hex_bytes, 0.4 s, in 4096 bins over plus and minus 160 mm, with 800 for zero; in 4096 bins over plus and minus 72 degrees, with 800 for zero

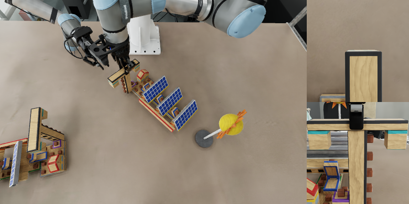R -224 597 491, 66 31 -69, -72 -1 -69, 31. L -102 506 398, 0 100 0, -72 0 69, 32. Camera 697, 5 90 43, 100 -5 0

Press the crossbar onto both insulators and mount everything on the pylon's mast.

800800800800800800A738018057EE800800800FF1
